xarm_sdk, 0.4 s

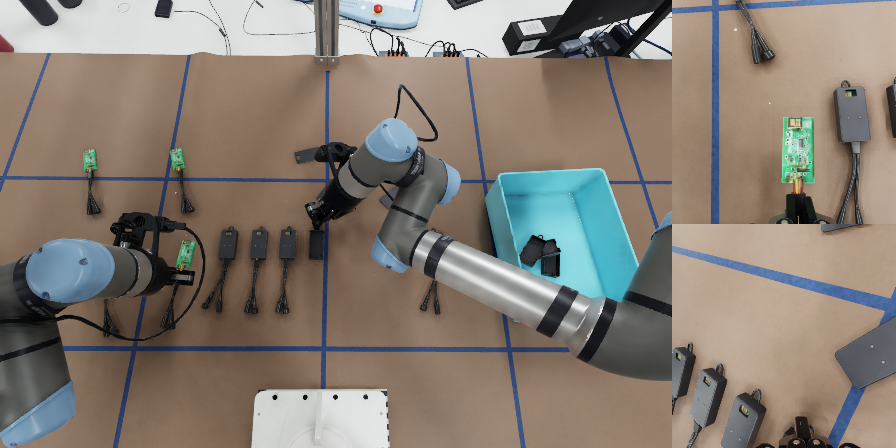R 478 13 21, -18 46 -87, 31 -81 -50, 0. L 344 295 70, 17 -2 -99, -10 -99 0, 12. Camera 193 -21 796, 34 -1 -94, -1 -100 1
right.set_servo_cartesian([478.1, 13.0, 20.7, -150.1, 0.2, 20.9])
right.set_gripper_position(5)
left.set_servo_cartesian([344.0, 295.2, 70.1, -180.0, -9.8, -5.8])
left.set_gripper_position(115)

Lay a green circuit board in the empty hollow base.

right.set_servo_cartesian([480.6, 13.6, 14.4, -149.8, 0.0, 21.1])
right.set_gripper_position(0)
left.set_servo_cartesian([366.8, 134.2, 69.5, -180.1, -9.8, -2.2])
left.set_gripper_position(0)
